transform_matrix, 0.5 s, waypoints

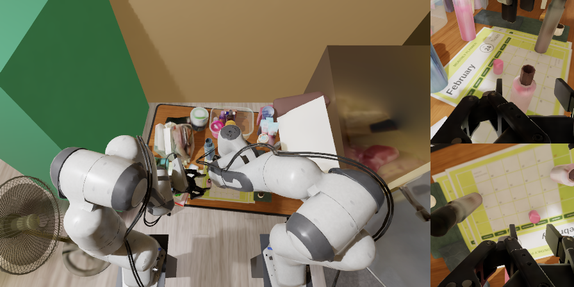R 338 -61 125, -1 -2 -100, 39 92 -2, 40. L 298 36 79, 25 -84 -47, -95 -30 2, 65. Camera -92 5 1207, 47 -1 -88, -1 -100 1
right matrix: -0.921 0.390 -0.007 0.338 0.390 0.921 -0.020 -0.061 -0.001 -0.021 -1.000 0.125; gripper: 0.040
left matrix: 0.159 -0.954 0.253 0.298 -0.445 -0.299 -0.844 0.036 0.881 0.022 -0.472 0.079; gripper: 0.065

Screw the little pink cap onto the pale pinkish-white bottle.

right matrix: -0.985 0.173 -0.003 0.361 0.173 0.985 -0.001 -0.046 0.002 -0.002 -1.000 0.068
left matrix: 0.168 -0.913 0.371 0.297 -0.384 -0.408 -0.828 0.036 0.908 -0.003 -0.420 0.053; gripper: 0.064
